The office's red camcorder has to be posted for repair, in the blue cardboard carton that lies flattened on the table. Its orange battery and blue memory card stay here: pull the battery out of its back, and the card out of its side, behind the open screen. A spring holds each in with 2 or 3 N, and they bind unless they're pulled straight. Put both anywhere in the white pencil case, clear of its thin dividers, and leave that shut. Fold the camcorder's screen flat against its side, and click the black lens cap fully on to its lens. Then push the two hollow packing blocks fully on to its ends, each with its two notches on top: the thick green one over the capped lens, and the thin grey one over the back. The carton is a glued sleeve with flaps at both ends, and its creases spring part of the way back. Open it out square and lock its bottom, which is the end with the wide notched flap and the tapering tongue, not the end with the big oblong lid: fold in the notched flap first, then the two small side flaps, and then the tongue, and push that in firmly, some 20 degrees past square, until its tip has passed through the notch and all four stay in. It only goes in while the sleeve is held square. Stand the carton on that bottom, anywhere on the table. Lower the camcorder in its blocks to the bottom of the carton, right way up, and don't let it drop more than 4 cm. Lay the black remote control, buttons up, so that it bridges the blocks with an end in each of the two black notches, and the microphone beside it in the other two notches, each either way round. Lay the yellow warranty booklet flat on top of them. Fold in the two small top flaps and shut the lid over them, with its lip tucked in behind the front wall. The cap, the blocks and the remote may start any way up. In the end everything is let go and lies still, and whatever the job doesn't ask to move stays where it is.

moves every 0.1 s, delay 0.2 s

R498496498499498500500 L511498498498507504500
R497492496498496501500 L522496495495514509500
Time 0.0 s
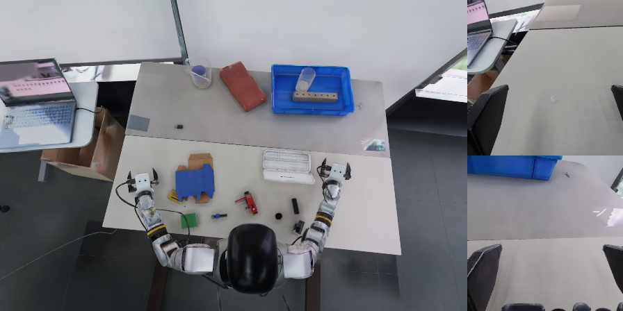C571 R610763330535531588593479470082e571737250 L408760321471534589595523522081e445738239

R496489495497494502500 L531494494494519512492
R496487495497494502500 L534492495494520513492
R496488494496494502500 L534492495494520512492
R496488494496494502500 L533492495494520512500
R497488494497494502500 L533492494494519512494
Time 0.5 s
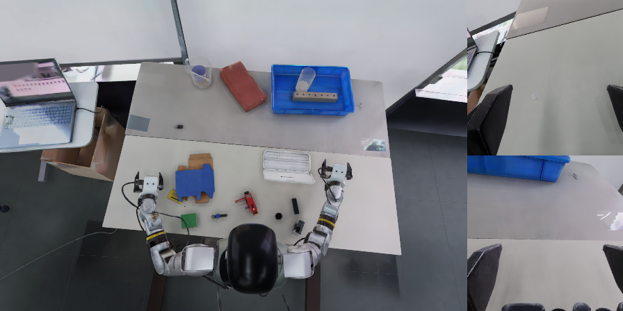C571 R608759329527535589596479479082e573736247 L419759317488539591592538496073e443736233

R497488494497494502500 L532493493494519512495
R498488493497495502500 L532494493494519512493
R499487493497495502500 L531495493494519512495
R498487493497495502500 L531494492494519512494
R499487493497495502500 L530494492494519513500
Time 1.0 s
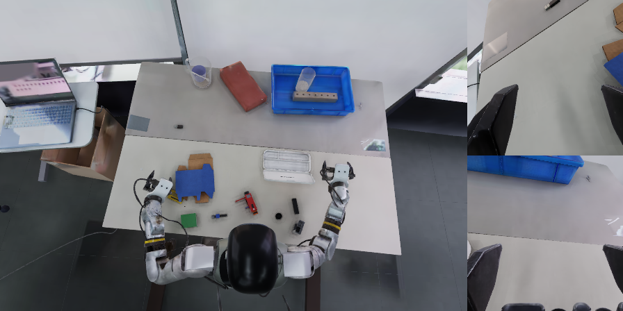C571 R605754326517541590598481490082e577734243 L433756314507546588578553466063e439732229

R498488493497495502500 L530494492494519513494
R498488493497495502500 L529496491493518512500
R497489492497495502500 L529496491493518512494
R498488492497495502500 L528496491493518512495
R497489493497496502500 L528496491493518512495
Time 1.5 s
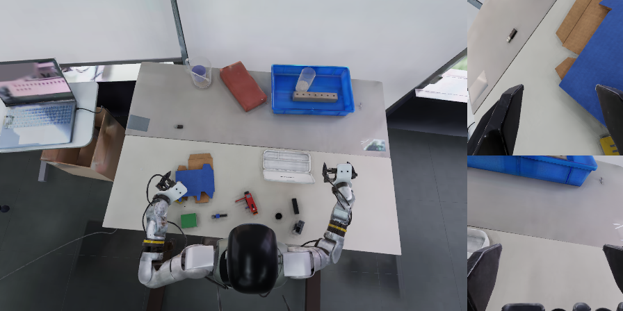C571 R602750324508546589598482501082e580731241 L448753310524556579553561441055e435725228

R497489493497496502500 L527497491493517512500
R495491493497495503500 L527497491494517512500
R494491492497495502500 L527498492494517512500
R493491493497495502500 L527499492494517512500
R493491493497496502500 L527500492493517513500
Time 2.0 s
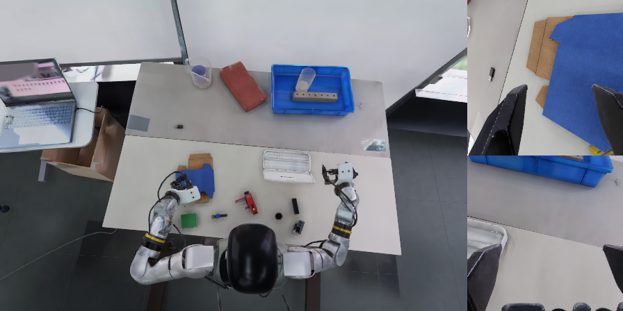C571 R599747322498551586598485511082e582728240 L461751306534568565520562424050e431719233

R493492493497496502500 L527502491493517513494
R492494493497496502500 L527504491492517513494
R490495493497495502500 L526507490492517512500
R488496493497495502500 L525508490492517512500
R487497493497495502500 L525508489491517513500
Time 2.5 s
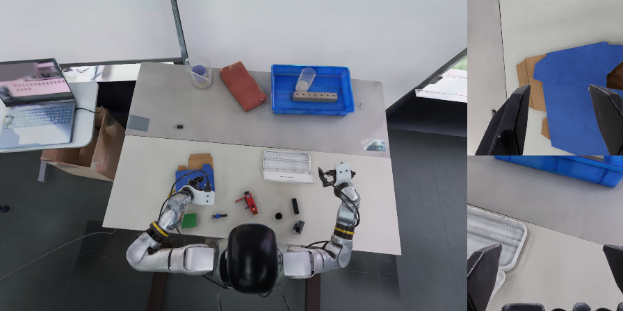C571 R593745320489555583597488521082e584726239 L475749302536579549485557419045e430715244

R487497494497495502500 L525507490492517513500
R487498494497495502500 L526508489491517513500
R486499493496495502500 L525509489491516514500
R485499493496495501500 L525508491492516514500
R485499493496496501500 L524508492492516514500
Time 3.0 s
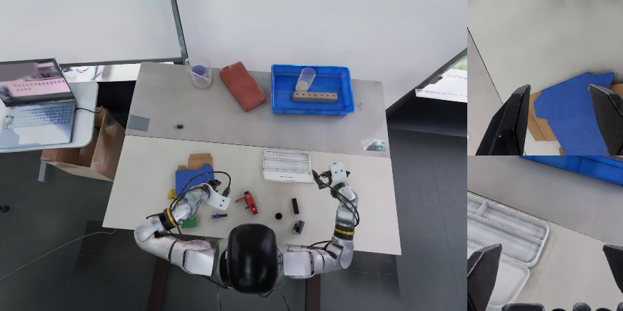C571 R585744318480558579595492530082e585725239 L488750297533590530451543425045e436716260

R485500494496496502500 L524507493493516514500
R486499494496495502500 L524505493493517514500e528490536
R486499494497495502500 L524504494493517514500e530485535
R485498495497495501500 L525506492492517514500
R486498495497496502500 L525507492492515512500
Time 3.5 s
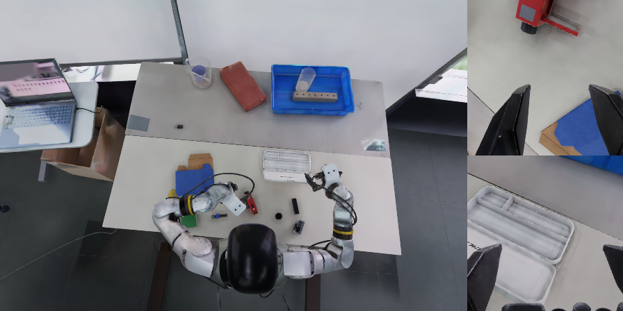C571 R577744315472562573592496539082e585724239 L500751294520597515424525440045e448715275

R488499496497496502500 L520504496494512510500
R491498497498497501500 L516501498495510508500e525483516
R496498498 L510500501497506505500e516480512
R498498498499500501500 L509500500498504504500
R499498499499500501500 L511501499497504503500
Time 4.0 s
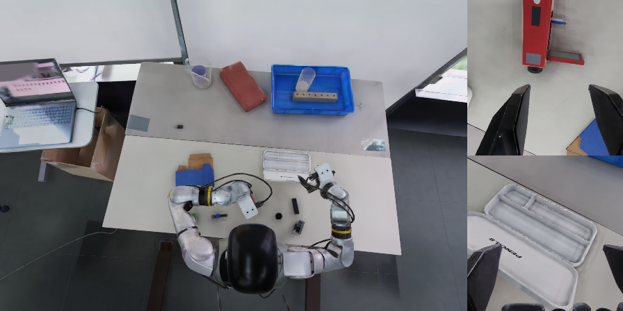C571 R571744314465564568589499546082e585724240 L509753291507600505411508456045e460711284

R499498499 L512498501499504503500
R498498499500499501500 L510498502499504503500e515484507
R498497499 L510497502499504503500e515481506
R498498500499500501500 L510499501498504503500
R499498500 L510500500498503502500
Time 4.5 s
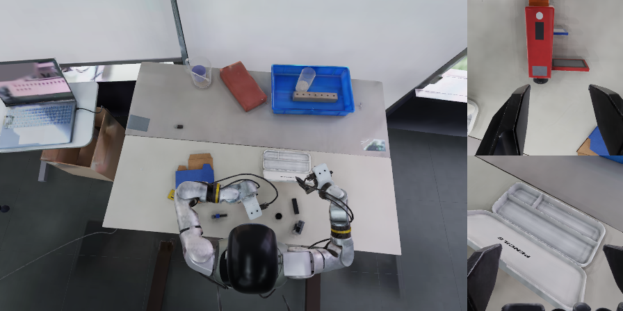C571 R569744313463565567588500548082e585724240 L512753290501600501407501463045e465706286

L508498503
R503498500 L505496504e505491502
R504498501 L504496504e503491501
R504498501 L504496504
R504498501 L504497503
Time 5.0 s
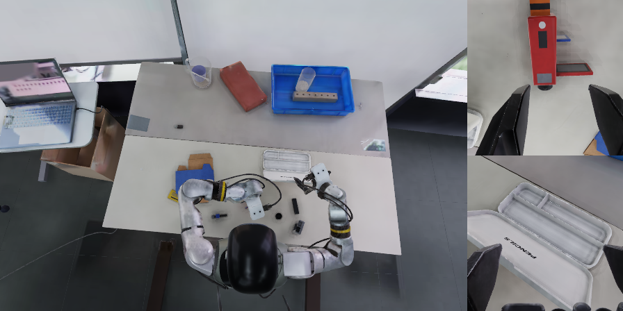C571 R567744313462566565587501549082e585724240 L514754289498600499406498467045e469703287

R503497501 L504496505
R502499501 L504496504
L503497503
L502498501
hold
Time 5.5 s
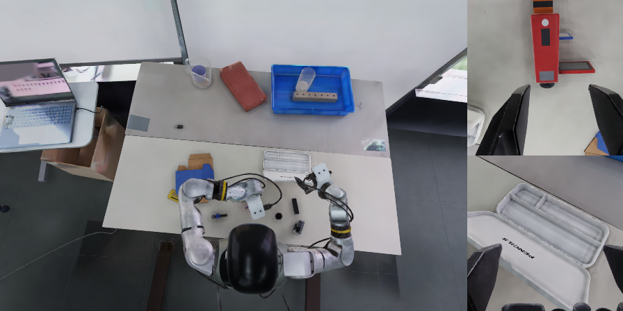C571 R568744313463565566588501548082e585723240 L514753289499600499406499466045e470702287

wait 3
L504512499
L507523499500498500500
R490497496507496496491 L506531499500497501500
R479495492513492493491 L503531501501497501500e510509500
R471492490518489491487 L501529501e508507500
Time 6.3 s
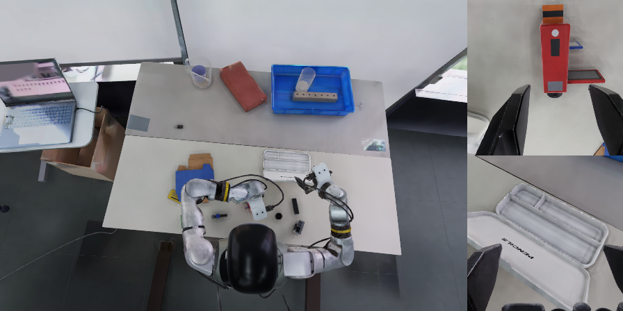C571 R568744313463565567588500548079e585724239 L517759288500600498406499465045e472704287

R469490491520489490491 L497528500
R469490491520490490487 L497518499
R468491490519489489491 L497509499
R467492489519489490487 L498504500500500501460
R467493489519489490491 L498503499500500501460
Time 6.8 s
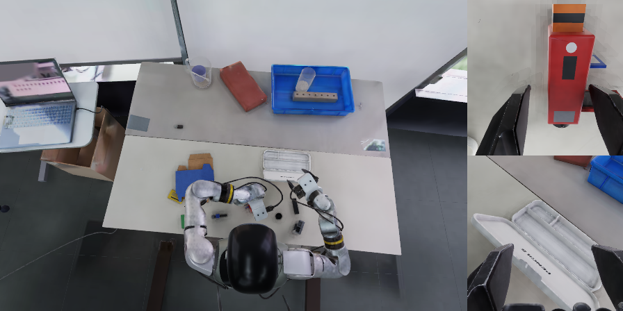C571 R556741309461552577577473557059e583728232 L518767289500600500407500463045e474707287

R469495489517490491491 L497488500500498501469
R472496489515490491495 L496473500500496501475
R477498490512492493500 L497466500499496501475
R477500489513491493500 L496472502498490501475
R477501487515490492500 L493479504498484502490e499481501
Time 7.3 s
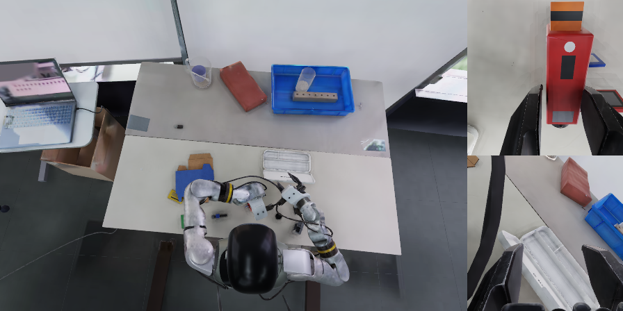C571 R544738306458538582563448557046e581729226 L517760290499600501408499461026e473704287

R476503485517489491493 L491483507498479502490e499482500
R477504485518489491493 L489486507498478503490
R479505485518489491493 L488490506498478503490
R480507484517488490500 L489489508499478503490
R481509483517488490500 L490487509499478503490
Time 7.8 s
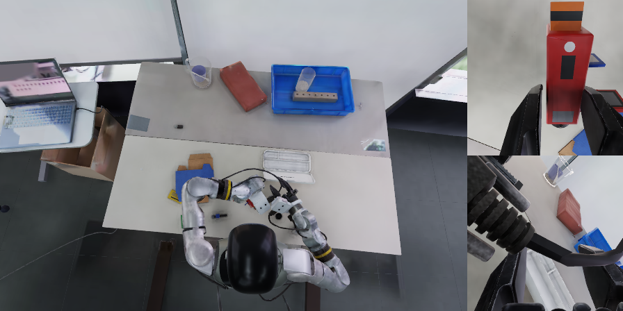C571 R536738302451524584547426548039e581728222 L513753292496600497422495438026e473697288

R482510482517488490500 L490487509499478503490e501485499
R483511482516488491500 L490487510499477503490e501483498
R484511482516488491500 L488488509498477503490
R488509486510492495500 L491494506498484502490
R489508487509493495500 L492493506499486502490
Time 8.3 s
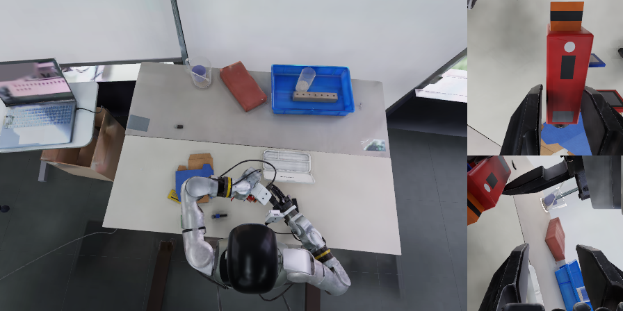C571 R530740297441511580526409531037e581727221 L510748295493600494445491417026e473693287

R489507488509494496500 L493492506500487502490
R489507488509493495500 L493491507500486502490
R491505490505495498500 L495494505500490501490e501489498
R492505491504495498500 L496494505500491501490e501488498
R492505491505495498500 L494495504499491501490
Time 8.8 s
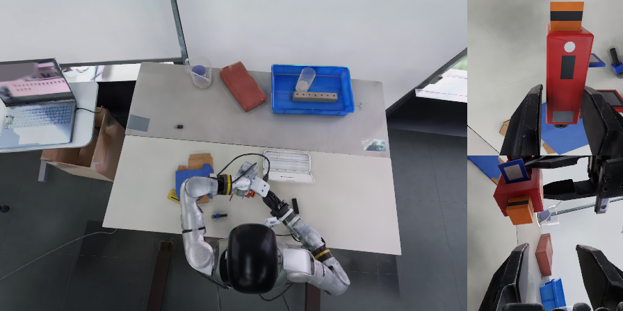C571 R527742294435505575514403519037e580728221 L507745297491599492461489409026e473690287

R491506490506495497500 L493495505499489501490
R491506489507495497500 L493494506500488502490
R492505491504496498500 L494495506501491502490
R494503493 L496497504500494501490
R496502495 L497499502
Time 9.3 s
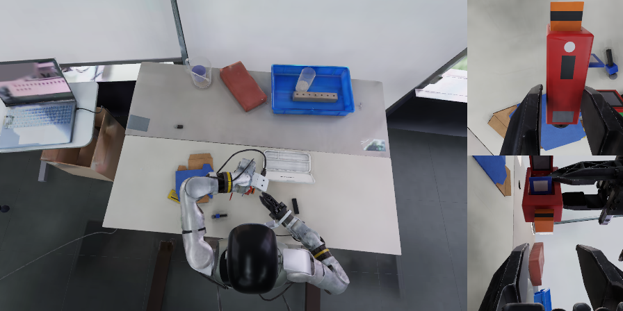C571 R525744292430502572507401509037e580728221 L506743299491599490473488404026e473688286

R496501495 L498498502
R496501495 L498499502
R496501496 L498499502
R497501497 L499499502
R499500498
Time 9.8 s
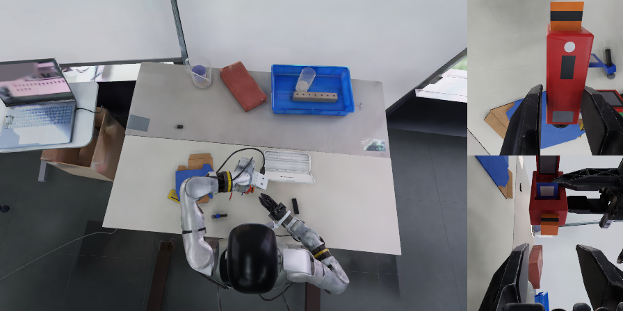C571 R524744291429502571507401509037e580729221 L505743299491599490475488404026e473688286

hold
hold
hold
hold
hold
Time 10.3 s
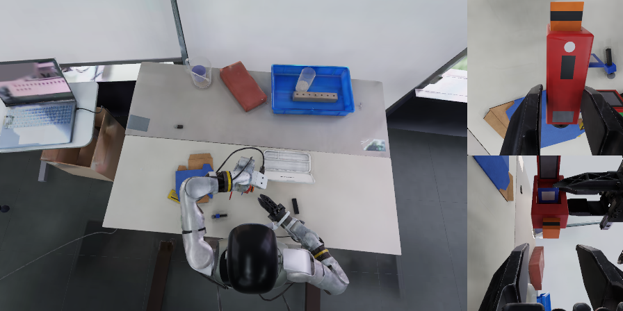C571 R524744290429502571508401510037e579729222 L505743299491599490476488404026e473687286

R490500508500499501500
R481500516500498502500
R478502520
R480505517
R488505510
R495504504
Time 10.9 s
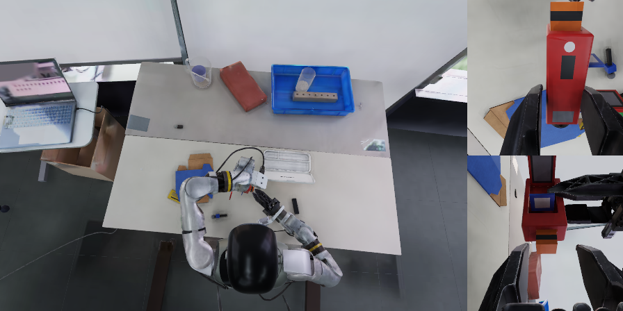C571 R518744297428499569510401510037e577734227 L505743299491599490476488404026e473687286

R500503501500500499463
R499501501501500499463
R499501501501500499477
R499500500501500499484
R500500500500500500484
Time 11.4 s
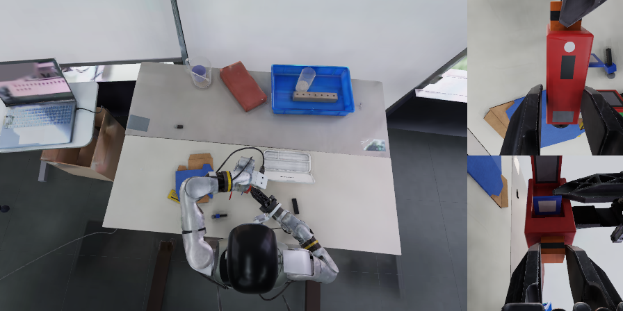C571 R516744298428500570510401510018e576735228 L505743299491599490476488404026e473687286

R500500500500500500484
R504501499
R509501498
R513501497
R517502499
R524498502496502499490 L498500501
